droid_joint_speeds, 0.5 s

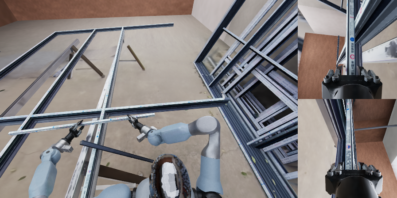R joints -119 -81 87 109 50 -29 35, 533 246 850, 69 71 -13, 15 4 99, 44. L joints -3 19 47 -85 -6 -39 -8, 495 606 838, 95 -26 -14, -16 -4 -99, 45. Camera -65 56 1669, 70 2 -71, 0 -100 -2

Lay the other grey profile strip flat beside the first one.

[0.00, 0.00, 0.00, 0.00, 0.00, 0.00, 0.01, 0.56, 0.00, 0.00, 0.00, 0.00, 0.00, 0.00, 0.00, 0.55]
